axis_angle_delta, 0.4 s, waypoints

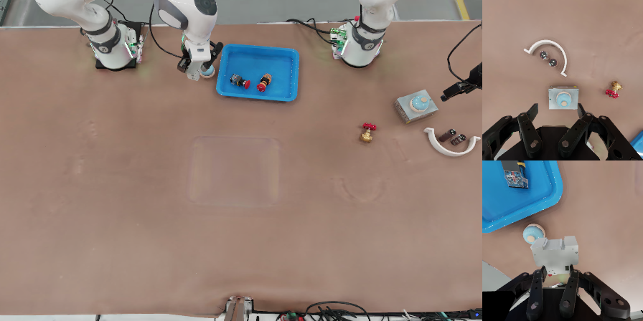R 132 -197 117, -14 -36 -92, 90 -43 3, 45. L 321 746 180, -8 -3 -100, 35 -94 0, 83. Camera 864 33 1039, -34 -1 -94, 0 100 -2

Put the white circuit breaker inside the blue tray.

right position: -7.8 16.9 -2.4; rotation: -0.14 0.52 -0.84 4.0; gripper: 0.5
left position: 0.0 0.0 0.0; gripper: 8.4
